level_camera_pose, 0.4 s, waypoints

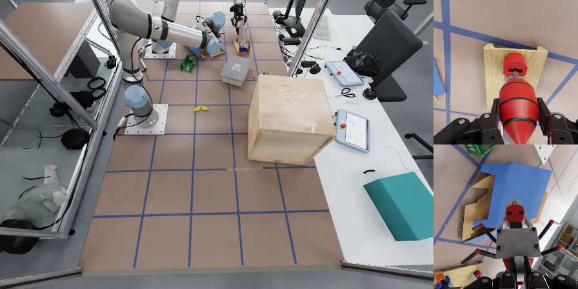R -19 713 1287, -13 63 77, -56 -69 47, 11. L 207 876 1598, 15 89 -44, 95 0 31, 45. Camera 993, 2 87 49, 100 -2 0
R495678572487563577444431547011 L552719650515589456595500531045

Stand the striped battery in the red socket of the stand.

R495678572487563577444431547000 L552720648515589456595498530004
